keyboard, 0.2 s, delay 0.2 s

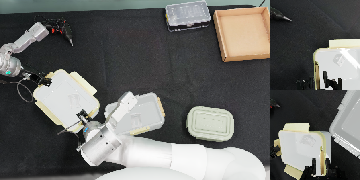R -148 957 298, -26 81 53, 60 57 -57, 23. L -294 956 434, 39 90 18, 71 -17 -68, 24. Camera 1055, 0 93 38, 100 0 0

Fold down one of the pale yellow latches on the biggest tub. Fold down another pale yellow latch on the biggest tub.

R> d10 f9 s8 L> a8 f8 w10
